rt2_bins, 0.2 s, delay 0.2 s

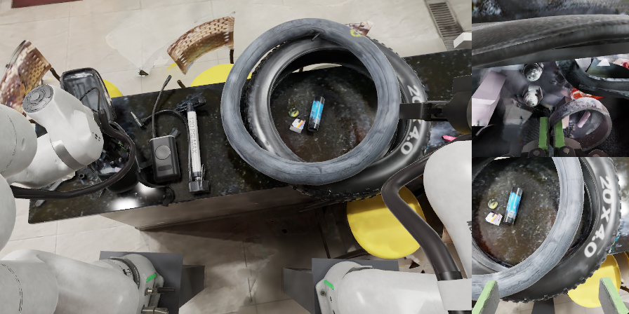R 350 -353 396, 46 -1 -89, 3 -100 2, 91. L 375 376 63, 5 -10 -99, 83 56 -1, 8. Camera 65 -4 923, 32 3 -95, 3 -100 -2

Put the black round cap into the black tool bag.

0 128 128 128 128 128 128 0 128 128 128 128 128 128 254
